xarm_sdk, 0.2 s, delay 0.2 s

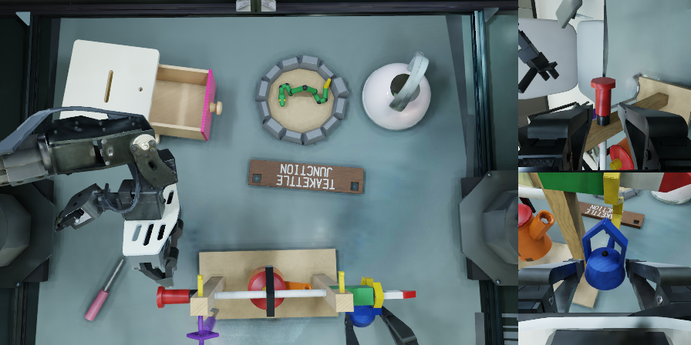R -136 -170 127, 81 27 -53, 29 -96 -5, 44. L -63 123 203, -77 -1 -64, 64 2 -77, 23. Camera 2 -8 858, 12 0 -99, -1 -100 0
right.set_servo_cartesian([-136.0, -169.5, 127.3, -174.4, -58.0, 11.9])
right.set_gripper_position(609)
left.set_servo_cartesian([-62.8, 122.8, 202.6, -129.8, -0.5, 91.0])
left.set_gripper_position(319)

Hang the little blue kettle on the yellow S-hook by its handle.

right.set_servo_cartesian([-114.6, -170.7, 121.8, -176.0, -57.2, 12.7])
right.set_gripper_position(0)
left.set_servo_cartesian([-62.8, 122.7, 202.6, -129.8, -0.5, 91.1])
left.set_gripper_position(330)
